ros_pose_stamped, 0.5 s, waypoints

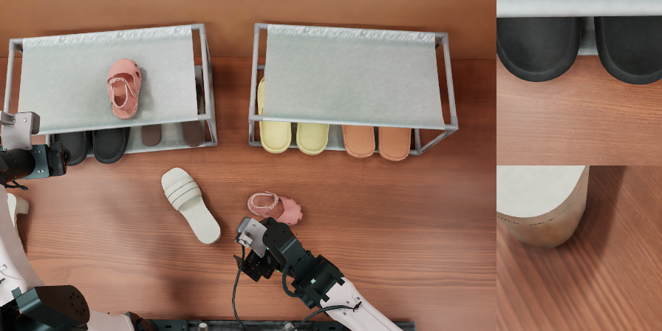R 216 6 93, 31 60 -74, 84 -54 -7, 88. L 385 448 222, 43 2 -90, 7 -100 1, 90. Camera 152 6 969, 28 0 -96, 1 -100 0
right_pose: {position: {x: 0.2159, y: 0.0060, z: 0.0930}, orientation: {x: -0.824, y: -0.437, z: -0.299, w: 0.203}}
right_gripper: {position: 0.0884}
left_pose: {position: {x: 0.3850, y: 0.4483, z: 0.2216}, orientation: {x: -0.975, y: -0.035, z: -0.220, w: 0.002}}
left_gripper: {position: 0.0895}

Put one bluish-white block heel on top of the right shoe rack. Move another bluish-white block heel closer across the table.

right_pose: {position: {x: 0.1902, y: 0.0842, z: 0.1190}, orientation: {x: -0.897, y: -0.271, z: -0.334, w: 0.099}}
right_gripper: {position: 0.0894}
left_pose: {position: {x: 0.3403, y: 0.5288, z: 0.1875}, orientation: {x: -0.983, y: -0.002, z: -0.182, w: -0.008}}
left_gripper: {position: 0.0897}
